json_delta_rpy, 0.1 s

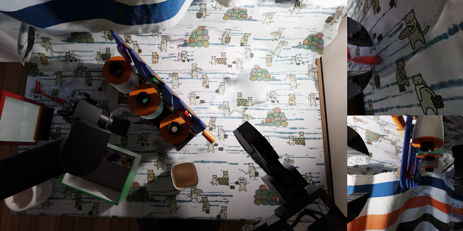R 199 -117 228, 81 58 -11, 4 15 99, 64. L 285 364 22, 23 58 -78, -93 36 -1, 41. Camera 157 24 691, 15 2 -99, 2 -100 -1

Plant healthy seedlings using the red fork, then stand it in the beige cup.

{"left": {"position": {"x": -1.1, "y": 0.6, "z": -1.3}, "grip": 0.36}}
